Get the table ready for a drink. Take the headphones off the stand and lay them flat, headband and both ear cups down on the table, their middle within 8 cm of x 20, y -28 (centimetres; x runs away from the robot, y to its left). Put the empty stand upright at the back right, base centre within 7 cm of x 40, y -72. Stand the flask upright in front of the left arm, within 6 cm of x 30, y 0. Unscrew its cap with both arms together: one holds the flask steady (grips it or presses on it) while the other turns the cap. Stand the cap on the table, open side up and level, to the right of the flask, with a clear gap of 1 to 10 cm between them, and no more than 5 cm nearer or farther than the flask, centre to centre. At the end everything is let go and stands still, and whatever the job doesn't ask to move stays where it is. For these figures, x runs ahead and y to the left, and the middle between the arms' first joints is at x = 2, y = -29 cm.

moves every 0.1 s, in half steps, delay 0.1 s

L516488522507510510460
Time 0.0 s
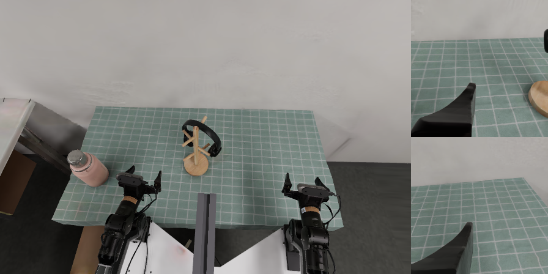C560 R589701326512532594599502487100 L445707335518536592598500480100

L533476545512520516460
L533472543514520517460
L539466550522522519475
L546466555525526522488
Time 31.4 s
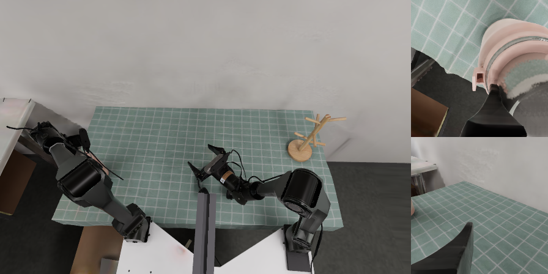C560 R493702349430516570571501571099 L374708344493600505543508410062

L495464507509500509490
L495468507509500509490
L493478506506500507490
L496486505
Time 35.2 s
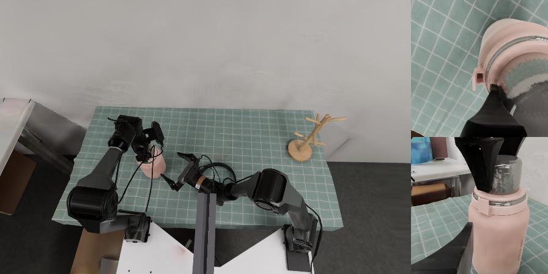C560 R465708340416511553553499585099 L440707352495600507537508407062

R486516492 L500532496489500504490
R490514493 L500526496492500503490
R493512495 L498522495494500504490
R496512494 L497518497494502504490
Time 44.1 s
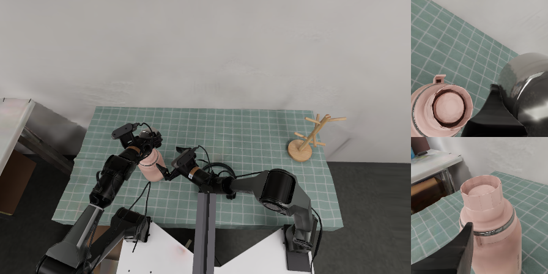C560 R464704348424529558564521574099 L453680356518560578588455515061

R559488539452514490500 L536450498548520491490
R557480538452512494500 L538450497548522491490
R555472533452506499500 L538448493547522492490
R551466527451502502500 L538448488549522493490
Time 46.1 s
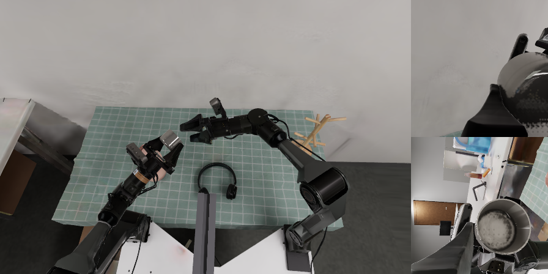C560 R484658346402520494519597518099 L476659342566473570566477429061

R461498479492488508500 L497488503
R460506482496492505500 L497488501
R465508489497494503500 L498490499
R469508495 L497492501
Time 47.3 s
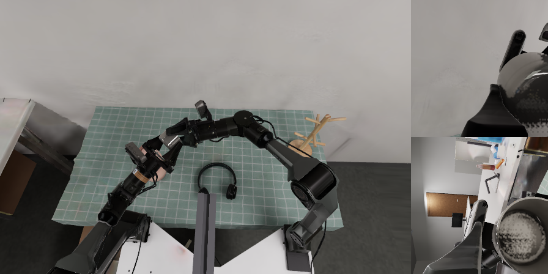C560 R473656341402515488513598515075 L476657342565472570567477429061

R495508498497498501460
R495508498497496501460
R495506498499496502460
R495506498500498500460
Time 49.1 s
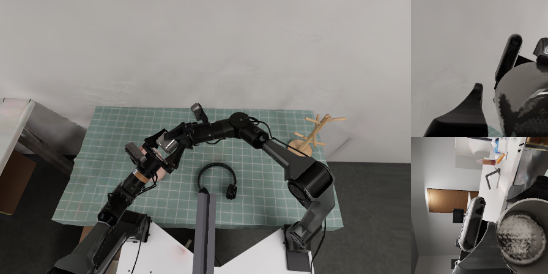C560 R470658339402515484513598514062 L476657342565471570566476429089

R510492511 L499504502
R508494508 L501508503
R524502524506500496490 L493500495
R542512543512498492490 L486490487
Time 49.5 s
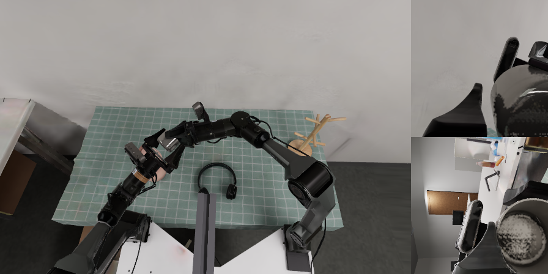C560 R471658341402515486513598514062 L476656342565470570566477429089

R540512539511496494490 L487488485
R518542519518492488490 L487480481500500500500
R496570500525488483490 L485474476
R490564493522488484490 L487480481502502496500
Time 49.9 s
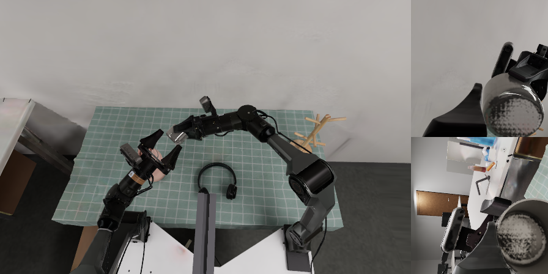C560 R477661348403521488518596523062 L473654340564471571568477430089

R487572494526490481490 L498490486
R485582494529490480490 L504496491
R486570496523492482490 L502496495
R488580497524492480490 L502498496
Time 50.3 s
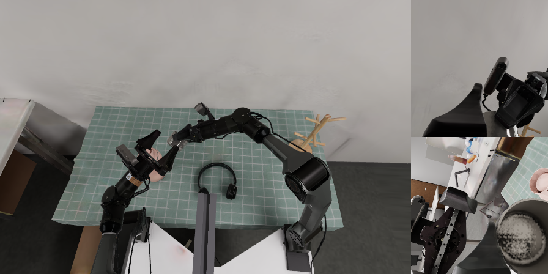C560 R476672347406533487526588539062 L471652339564470571567476430089

R487588499529490480490 L502498496
R490572498523492482490 L502498496
R490578498526490481490
R490586498529490480490
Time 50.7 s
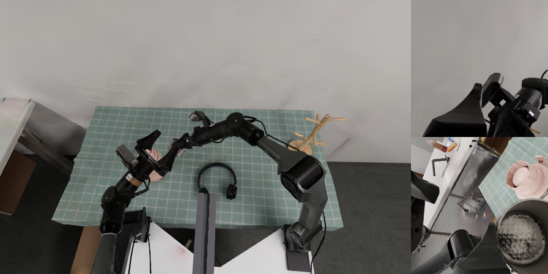C560 R475683347411544488532579553062 L472652338564469571567477429089

R492572499523490482490
R492578499524490480490
R493586501529490478490
R493570501525492483490
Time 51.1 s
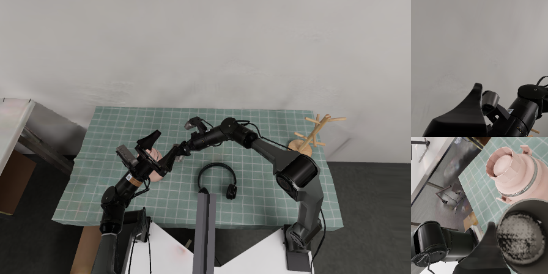C560 R474694347416554491536567565062 L472652338564469570567476429089

R495576502526490481490
R495584502529488480490
R496570500522490484490
R497578501526488481490
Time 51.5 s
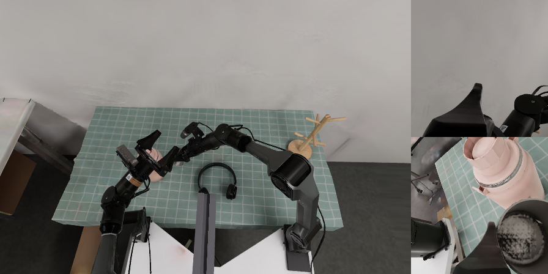C560 R473705348423563495538552577062 L472652338564469570567476429089

R497584501529488478490
R497570501523490482490
R499576502524488480490
R499584502529486480490
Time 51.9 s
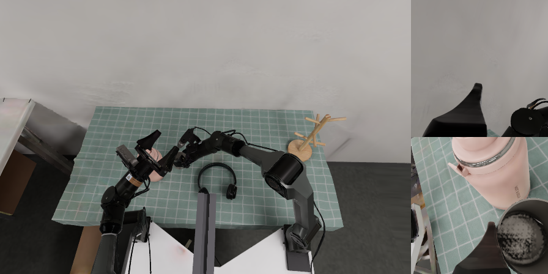C560 R473716349429571500537536586062 L472652338564469570567476429089

R499570502525490483490
R502576501526488481490
R500582500529486480490
R500568500523488482490
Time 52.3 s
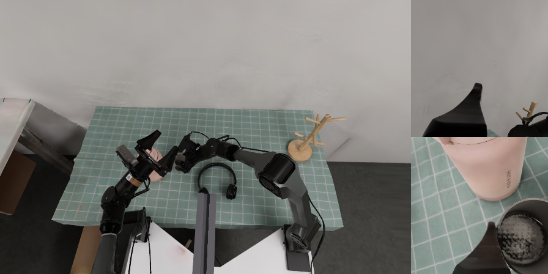C560 R473727350436576507534520592062 L472652338564469570567476429089

R503576499522490484490
R503582499522490484490
R501566498518492488490
R500562496508496492490
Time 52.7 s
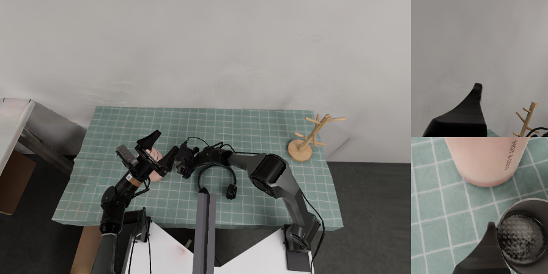C560 R474738350442580514529504596062 L472652338564469570567477429089

R500556496
R500548496
R501540494
R501526494501500498527
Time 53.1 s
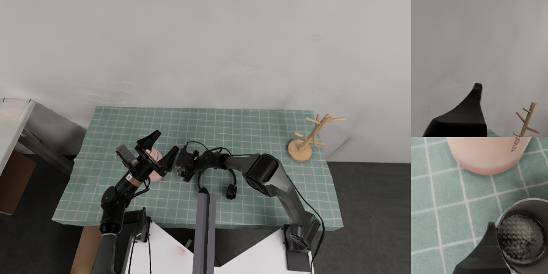C560 R474746351443581515527502596062 L472652338564469570567477429089

R501516494501500498527
R501512492499500497522
R501512492
R502512490
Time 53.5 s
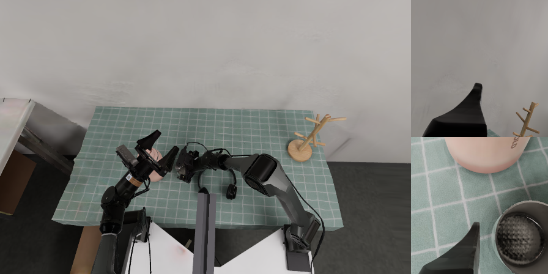C560 R473747351443581516527501596088 L472652338564469570567477429089

R501512492
R502510495
R509478495
R513444495
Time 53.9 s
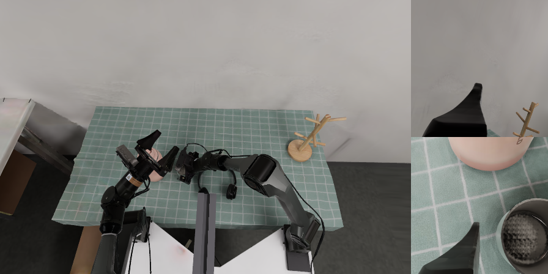C560 R474748350444581515528501596088 L472652338564469570567477429089

R511436496
R507420499
R510424493
R512428492
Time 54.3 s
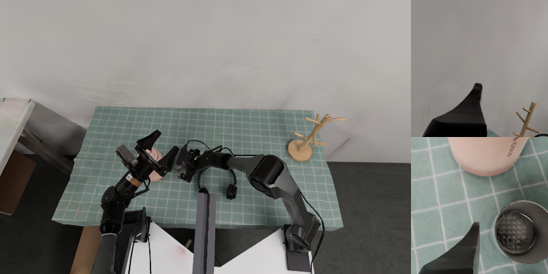C560 R475739350444582516528500596088 L472652338564469570567477429089

R511450494
R511458496
R512460499
R511458500
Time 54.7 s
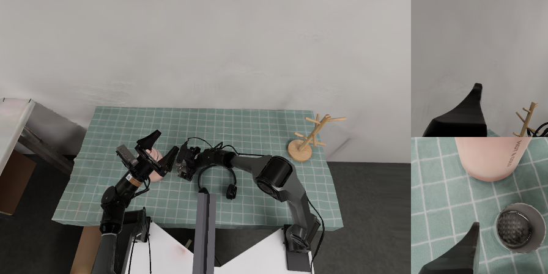C560 R476732348444582515527501596088 L472652338564469570567477429089

R510460502
R508466501
R505468502
R505466502
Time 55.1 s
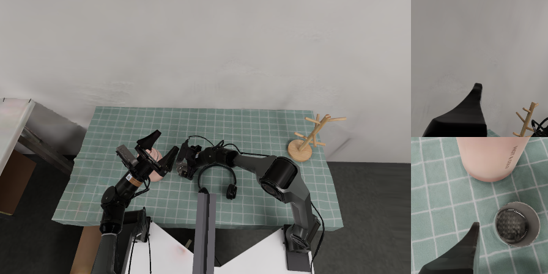C560 R477728348445582514527501596088 L472652338564469570567477429089

R505466504
R505466504
R502470505
R501474507
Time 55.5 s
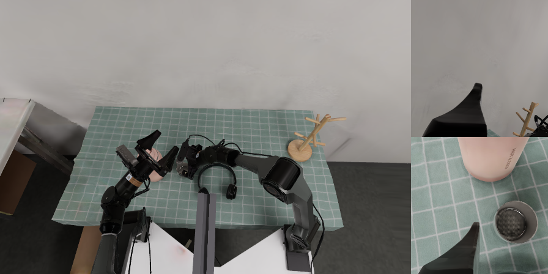C560 R478726347445582514527502596088 L472652338564469570567477429089

R499478506
R499480506
R499480506
R499480506
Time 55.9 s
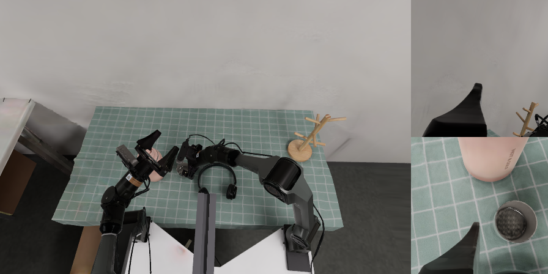C560 R478725347445582514527502596088 L472652338564469570567477429089

R499484506
R500490504
R499496502
R500498500
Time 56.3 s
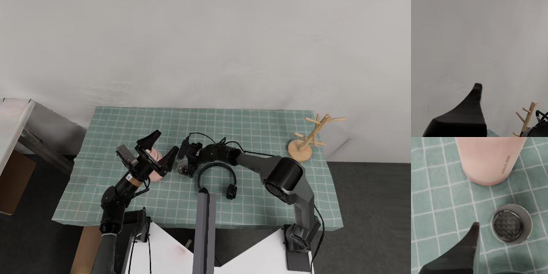C560 R478723348444582514527501596088 L472652338564469570567477429089

hold
hold
hold
hold
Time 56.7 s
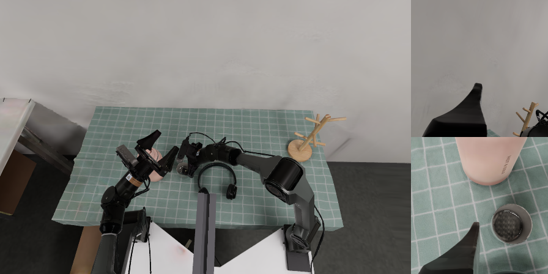C560 R478723348444582514527501596088 L472652338564469570567477429089

hold
hold
hold
hold
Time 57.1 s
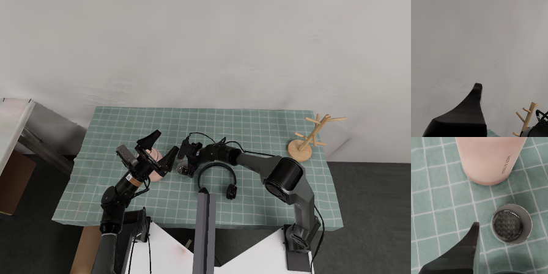C560 R478723348444582514527501596088 L472652338564469570567477429089

hold
hold
hold
hold
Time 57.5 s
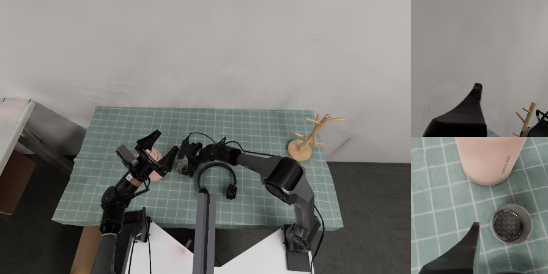C560 R478723348444582514527501596088 L472652338564469570567477429089

done
